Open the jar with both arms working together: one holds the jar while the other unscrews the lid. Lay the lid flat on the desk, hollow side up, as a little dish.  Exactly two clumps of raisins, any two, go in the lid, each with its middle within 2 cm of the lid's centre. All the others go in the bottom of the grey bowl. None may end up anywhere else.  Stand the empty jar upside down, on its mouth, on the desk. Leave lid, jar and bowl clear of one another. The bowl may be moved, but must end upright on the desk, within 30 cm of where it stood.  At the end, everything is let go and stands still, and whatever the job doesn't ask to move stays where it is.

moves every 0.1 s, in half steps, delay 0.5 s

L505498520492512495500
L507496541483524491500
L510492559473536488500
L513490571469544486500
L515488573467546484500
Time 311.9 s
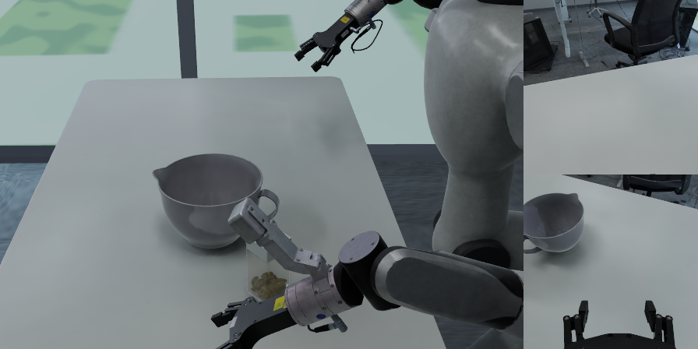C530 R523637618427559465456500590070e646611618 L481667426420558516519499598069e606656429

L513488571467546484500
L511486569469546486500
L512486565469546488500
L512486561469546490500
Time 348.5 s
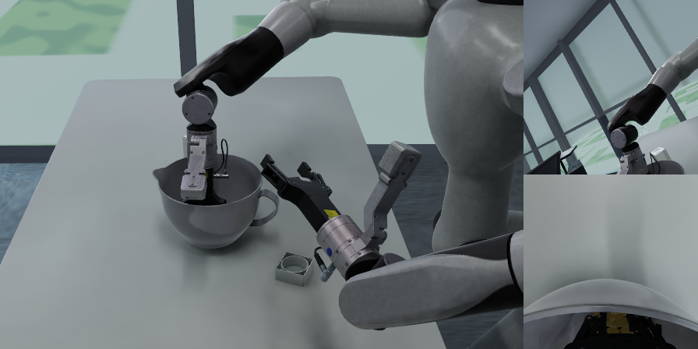C530 R470694529500598480400500503023e524601594 L508623475454478586574544550068e595595387

R500500500500500500495
R500500500500500500495
R500498500500500500509
hold
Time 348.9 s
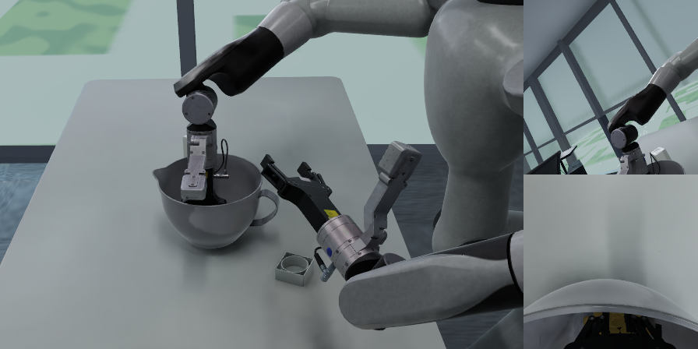C530 R470694529500598480400500503017e524601594 L508623475454478586574544550068e595595387

R500496500
R500494500
R500484500
R500476498
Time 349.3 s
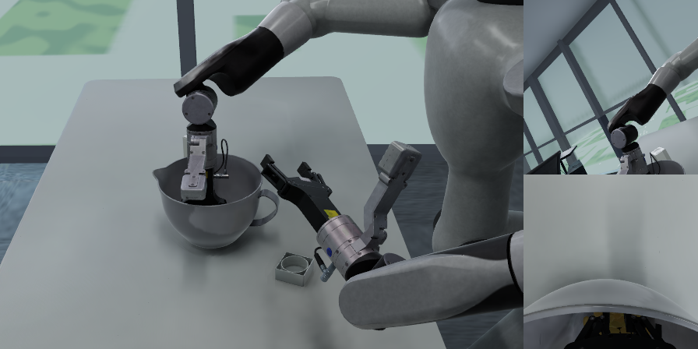C530 R470694529500598480400500503017e524601594 L508623475454478586574544550068e595595387

R498464500
R500456500498504502500
R503440516492512501500
R508430533490520501500
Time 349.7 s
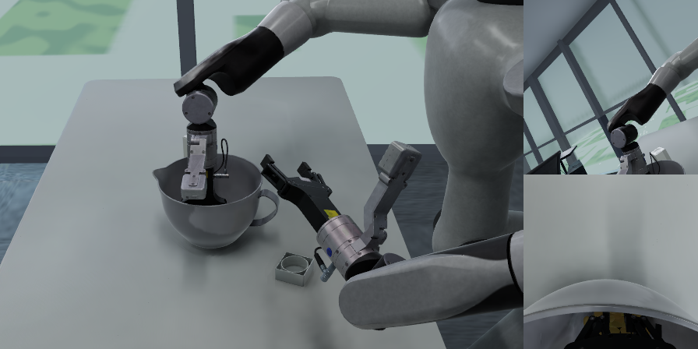C530 R471693529500598480400500503017e524600594 L508623475454478586574544550068e595595387

R507424549484526505500
R513422551480524505500e555502598
R514428561474526506500
R518434557465528510500
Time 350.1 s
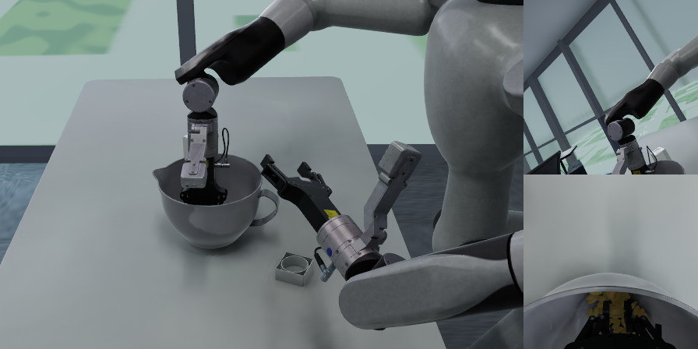C530 R472685529499597478400501506017e526597600 L508623475454478586574544550068e595595387

R518450555469524508500
R515460549476518506500
R508478527488510503500
R503494512
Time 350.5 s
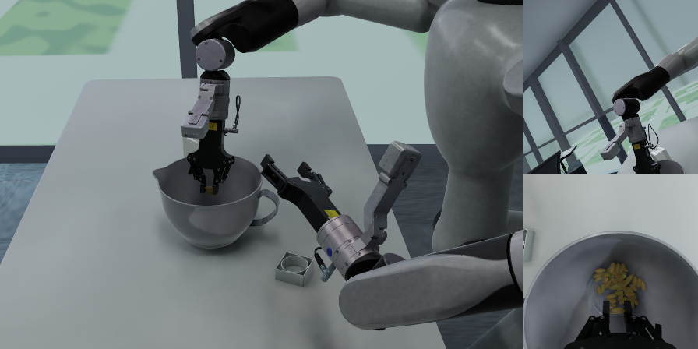C530 R474671537492594467402499522017e533595614 L508623475454478586574544550068e595595387

hold
hold
hold
R524496474502502498500
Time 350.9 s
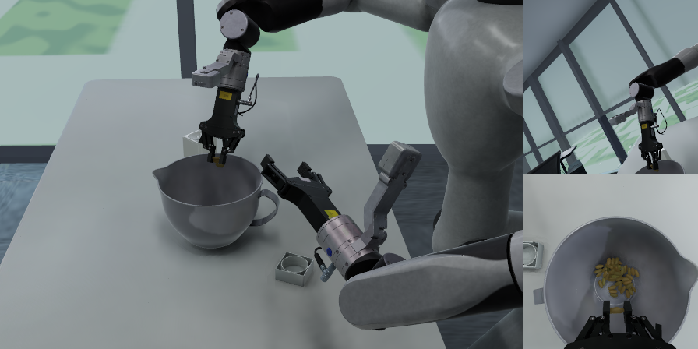C530 R476661547480585451407500537017e548597630 L508623475454478586574544550068e595595387

R548494447504502498500
R576492417506500496500
R589490404508500495500
R597492394508498497500
R596496392508500497500
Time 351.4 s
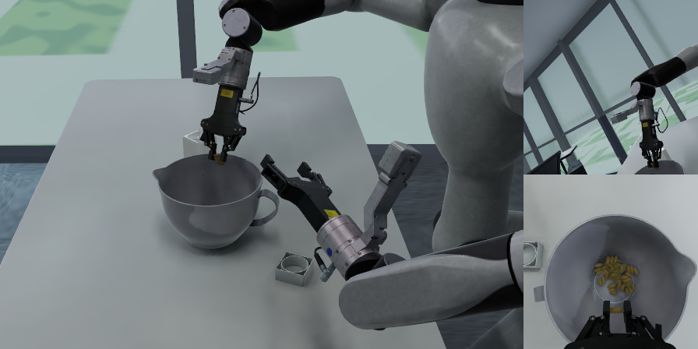C530 R478661546480586452408500538017e548598630 L508623475454478586574544550068e595595387

R593522398508500495500
R589544404512500495500e433496419
R580592421513500493500e445510424
R549618451512500497500
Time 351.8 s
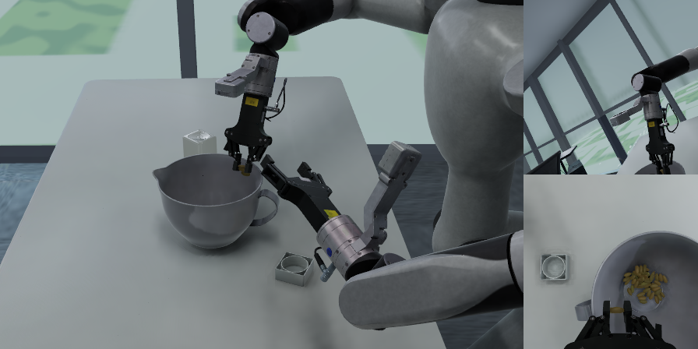C530 R494659529481589458409500541017e543602625 L508623475454478586574544550068e595595387

R530618476510502497500
R525610484508500495500
R515578489
R510550495e493500485
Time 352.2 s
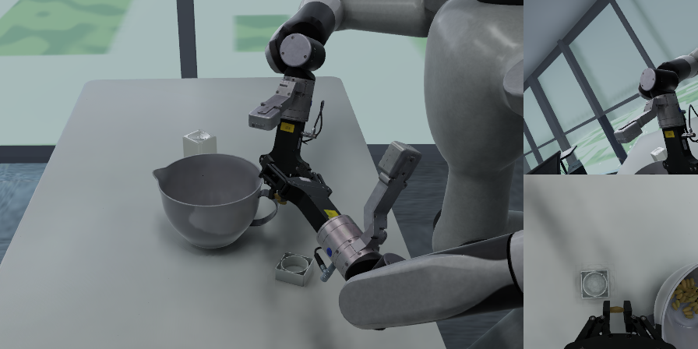C530 R508665512483591463410501543017e535605615 L508623475454478586574544550068e595595387

R504528498e491486491
R496518502
R496510500
R500504500
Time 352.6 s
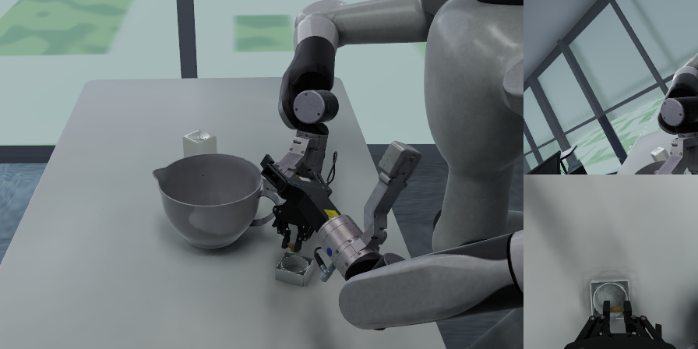C530 R513687507484594469410499544017e531612605 L508623475454478586574544550068e595595387

hold
hold
R500502498500500500514
R500502498500500500507
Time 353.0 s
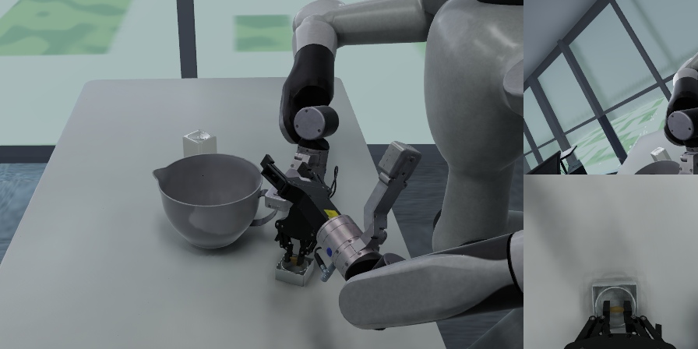C530 R514693507485594470410500544017e530612604 L508623475454478586574544550068e595595387

hold
hold
hold
hold
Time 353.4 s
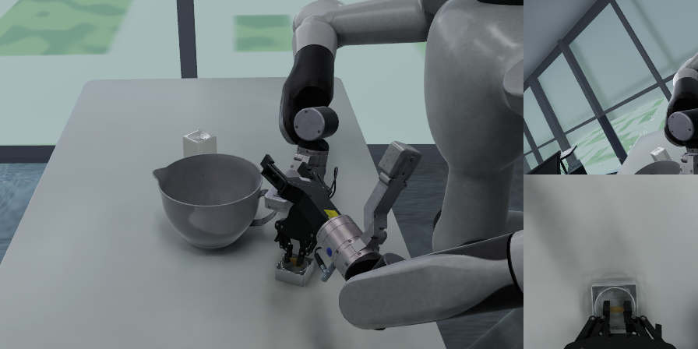C530 R514693507485594470410500544021e530612604 L508623475454478586574544550068e595595387

hold
hold
hold
R500480500
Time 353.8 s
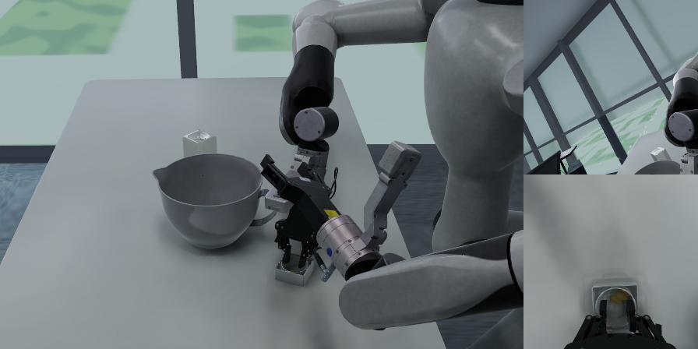C530 R514694507485594470410500544024e530612603 L508623475454478586574544550068e595595387

R500460500
R492430503496500502500
R487414509496498504500
R479398517494498506500e504434534
R475390518492498505500e511428539
R458392535491496507500
R449398547489496507500
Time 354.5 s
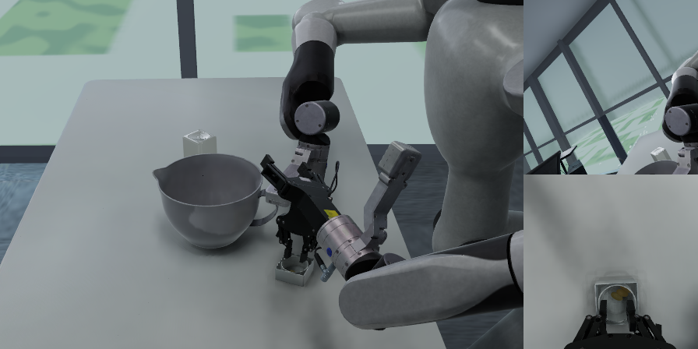C530 R515687507486594469410501544024e530608605 L508623475454478586574544550068e595595387

R431432569489500507500
R420464583489498507500e556476566
R419494595492500503500e554474558
R415504596494502504500
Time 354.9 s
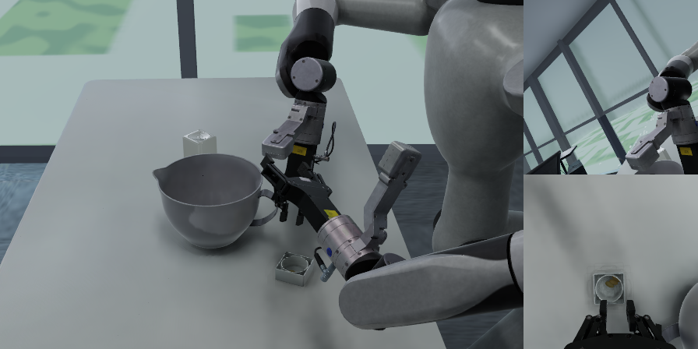C530 R512669510485592465409501541024e532599611 L508623475454478586574544550068e595595387

R417512595494502502500
R418512593494500504500
R430510579494502504500
R443508566496502502500
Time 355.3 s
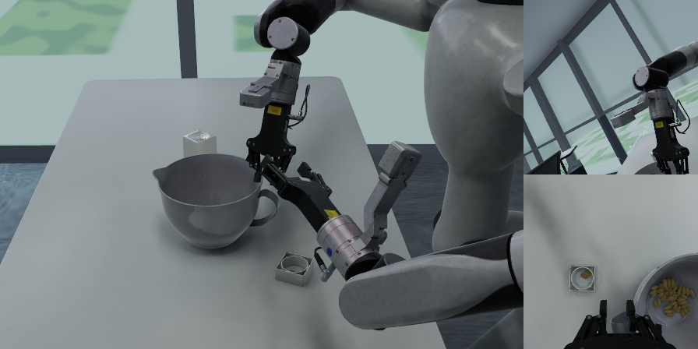C530 R498658523483589457407500537024e541594623 L508623475454478586574544550068e595595387

R469504536
R489500513
hold
hold
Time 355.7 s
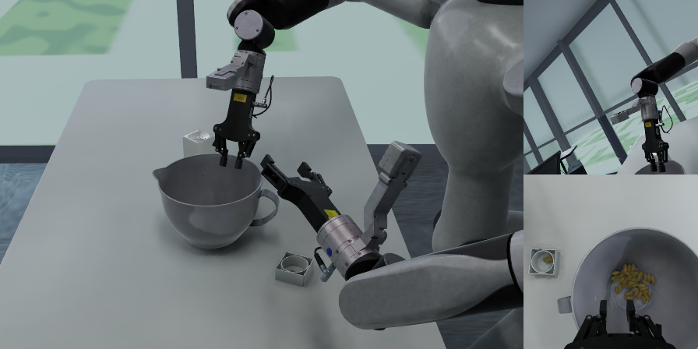C530 R482660541481586452407500536024e547591630 L508623475454478586574544550068e595595387

R498508494504486500507
R499518486510474499507
R496526478514462499505
R492532473516454501500
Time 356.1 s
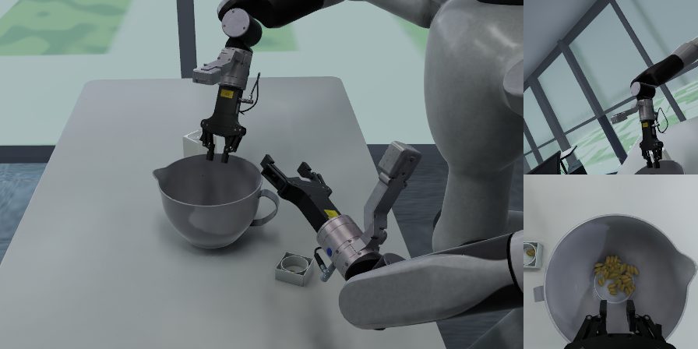C530 R477661547481585451407500537024e548591630 L508623475454478586574544550068e595595387

R492536473518452501500
R494534474518450501500
R495534480518450503500e454508439
R497534484516450503500e462510441
R501534486514450503500
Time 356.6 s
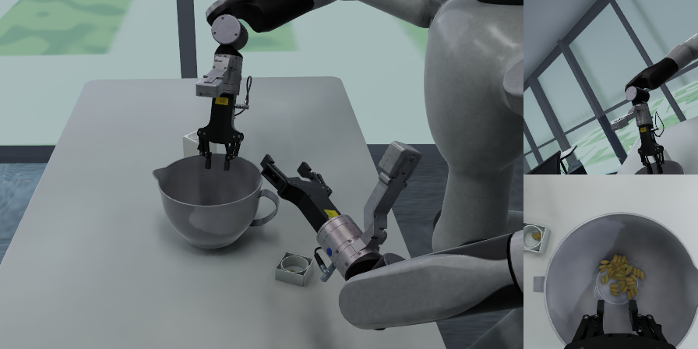C530 R476666544493589456401498511030e540589623 L508623475454478586574544550068e595595387

R498534494514450505500
R500532496512450507500
R502534500511450509500
R506532502511450509500
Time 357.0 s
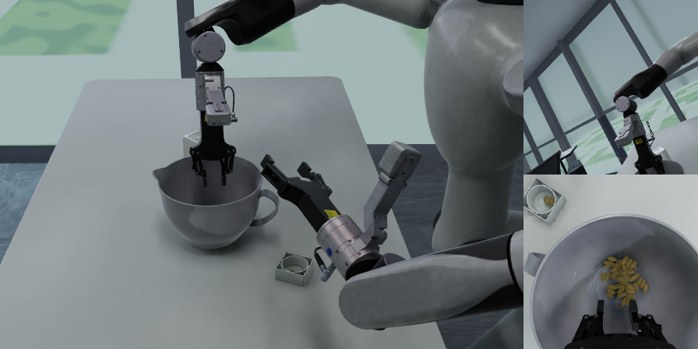C530 R475672541505594466403497477030e532589612 L508623475454478586574544550068e595595387

R506530504511450509500
R506530506509450509500
R506530506509450509500
R505530508509450509500e492490477
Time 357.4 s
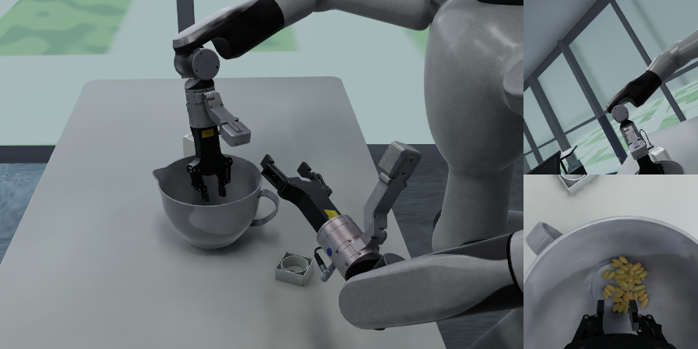C530 R475679540511597478418496442030e526590603 L508623475454478586574544550068e595595387

R506530506507450509500e493488480
R503522508507458509500
R506518504506466506500
R504510500504482502500
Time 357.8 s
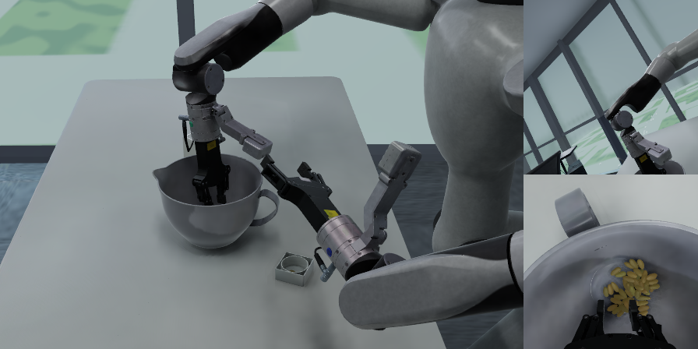C530 R476685542509599491450497414030e524590597 L508623475454478586574544550068e595595387

R504502496
hold
hold
hold
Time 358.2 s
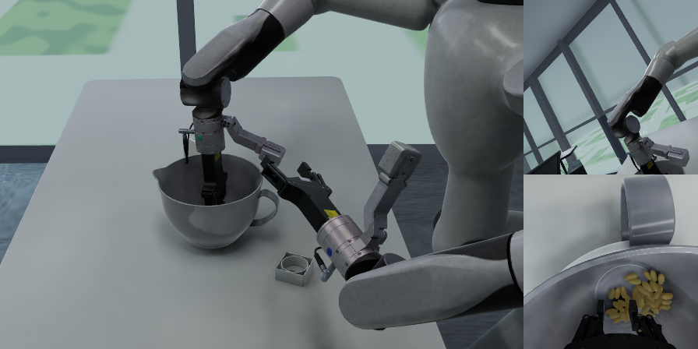C530 R476690544506600498477499403030e523589594 L508623475454478586574544550068e595595387

R498512496
R498522494
R500528498
R502528498
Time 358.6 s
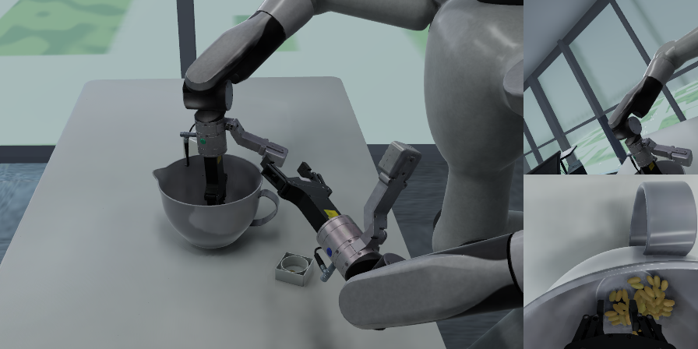C530 R477691544505600499481500402030e523589594 L508623475454478586574544550068e595595387

R502524500
R502522500
R500518500
R500516500
R500510500
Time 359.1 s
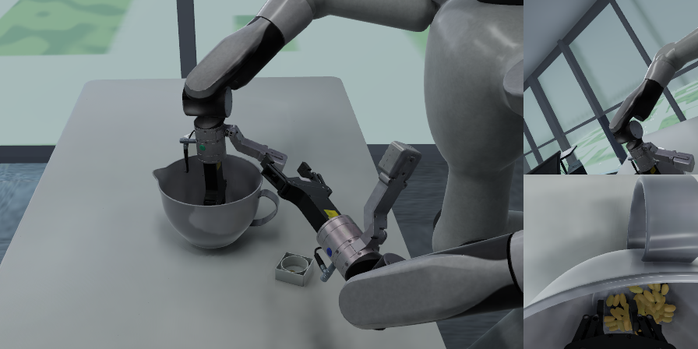C530 R477695543505600499481500402030e523591592 L508623475454478586574544550068e595595387

R502506500
hold
hold
hold
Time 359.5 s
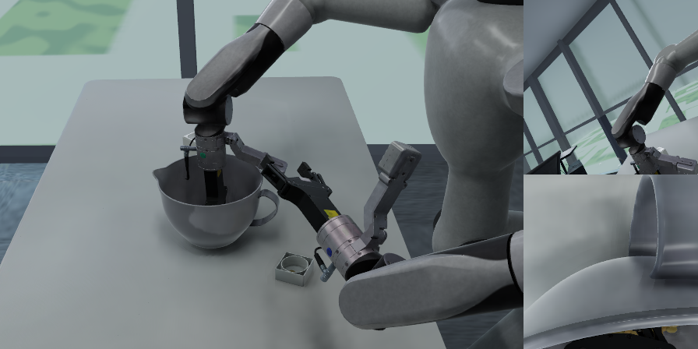C530 R477698543505600499481500402030e522593591 L508623475454478586574544550068e595595387

R500502500500500500495
R500502500500500500495
R500500500500500500495
R500500500500500500495
R500500500500500500495
R500500500500500500495
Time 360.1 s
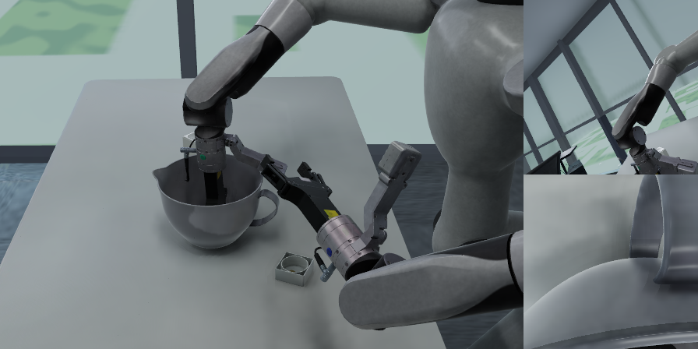C530 R477699543505600499481500402030e522594591 L508623475454478586574544550068e595595387

R500500500500500500509
hold
hold
R500498500
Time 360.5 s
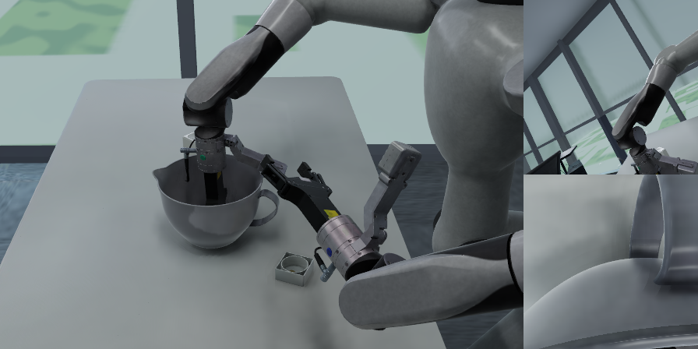C530 R477699543505600499481500402025e522594591 L508623475454478586574544550068e595595387

R500496500
R500494500
R500482500
R500472500
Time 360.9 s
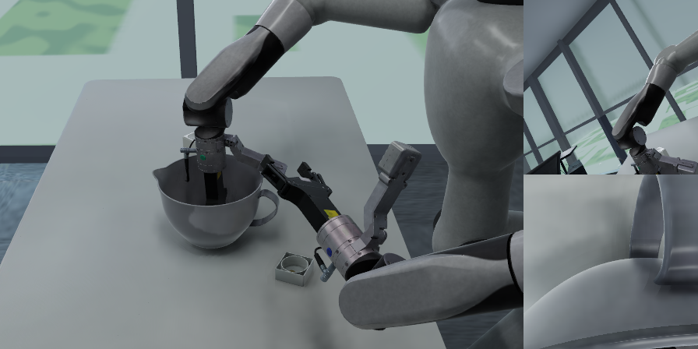C530 R477699543505600499481500402025e522593591 L508623475454478586574544550068e595595387

R498454496498508498500
R498442494496514496500
R491430489495532492500
R491424485493548485500
R487426489491554485500
R486430493489554485500
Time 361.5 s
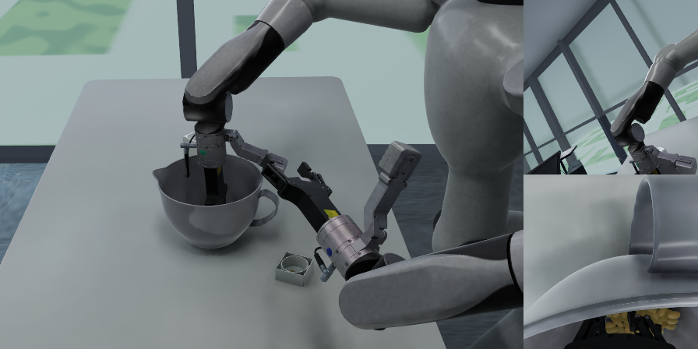C530 R478694543507600499479501402025e523591592 L508623475454478586574544550068e595595387

R484436503485552485500
R483440509483552487500e514474529
R483444519483554487500e518472537
R480444527485552487500
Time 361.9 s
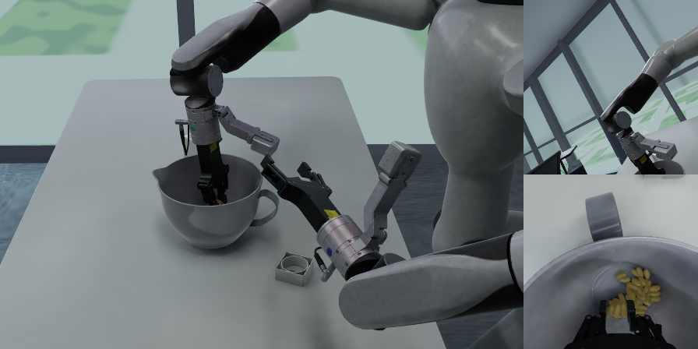C530 R477680540516598491451500413025e523587594 L508623475454478586574544550068e595595387

R486456523487544489500
R487462517487538491500
R493478508492520495500
R498492506
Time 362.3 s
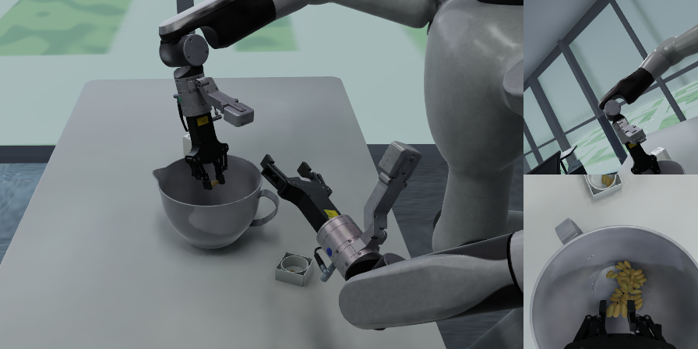C530 R475668541520594472421498438025e526584599 L508623475454478586574544550068e595595387

hold
hold
hold
R526496476500512500500
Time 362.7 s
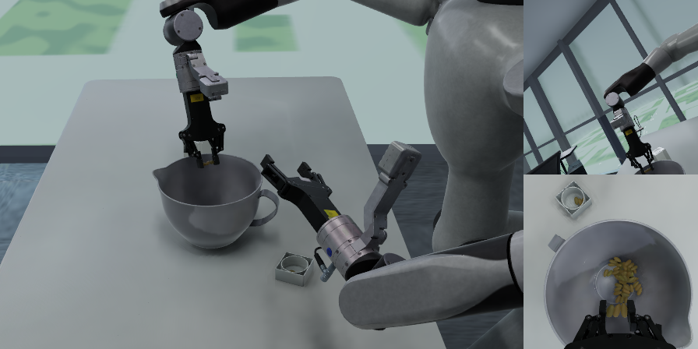C530 R472661544517590460408500461025e529582605 L508623475454478586574544550068e595595387

R553494452502524500500
R585490432504530498500
R598488420504536500500
R606488413504536500500
R608490415504536498500
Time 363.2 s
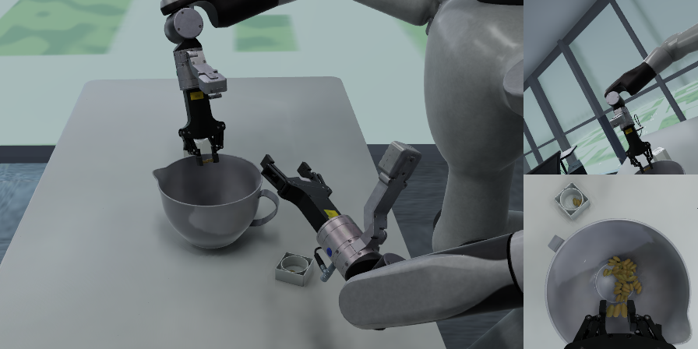C530 R474661542515590460406500465025e530581608 L508623475454478586574544550068e595595387

R604514417506540498500e486560497
R602540419506544498500e473594478
R589588436504542496500
R574622451506544496500e473602456
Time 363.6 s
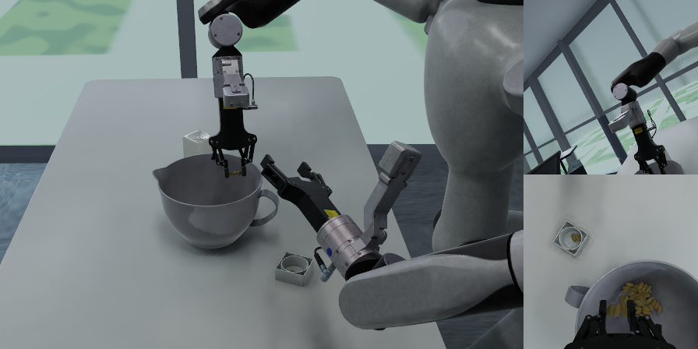C530 R489660529505591460401501489025e534579613 L508623475454478586574544550068e595595387

R564644468508542495500e477596452
R556648478508538495500e483592451
R545612489507522492500e490564465
R526562496502506494500
